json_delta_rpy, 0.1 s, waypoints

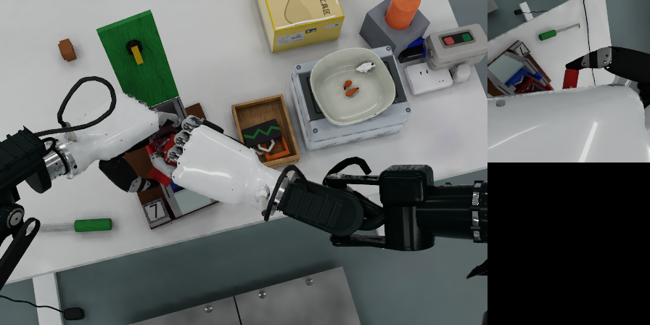R 417 16 316, 28 60 -75, 32 68 66, 33, tips -27 122 160, -32 177 178, -33 125 126, -53 131 115, -72 137 105. L 430 23 304, -36 -53 -77, 70 -70 16, 62, tips 28 99 193, 29 196 203, 39 130 153, 60 135 147, 81 139 140. Camera 155 -14 1118, 28 -7 -96, -25 -97 0

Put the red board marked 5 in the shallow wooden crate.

{"right": {"position": {"x": -0.2, "y": 0.6, "z": -2.8}, "rotation": {"roll": 0.0, "pitch": 0.1, "yaw": 0.1}, "grip": 0.00, "thumb": {"thumb_x": 0.5, "thumb_y": 4.8, "thumb_z": -1.9}, "index": {"index_x": -1.1, "index_y": -11.2, "index_z": -1.1}}, "left": {"position": {"x": 0.1, "y": -0.8, "z": -0.5}, "rotation": {"roll": 0.4, "pitch": -0.4, "yaw": 0.3}, "grip": 0.50, "index": {"index_x": 0.0, "index_y": -0.1, "index_z": 0.0}}}
